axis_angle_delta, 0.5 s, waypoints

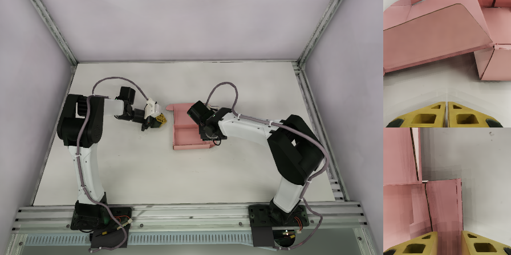R 312 -95 47, 40 -9 -91, -2 -100 9, 16. L 388 108 17, 2 -89 -45, -100 -3 2, 0. Camera -112 -5 852, 49 -1 -87, -2 -100 0

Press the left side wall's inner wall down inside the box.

right position: -0.6 1.4 -2.0; rotation: 0.75 0.52 0.40 4.0; gripper: 0.7
left position: 0.0 0.0 0.1; rotation: 0.76 -0.41 -0.50 0.4
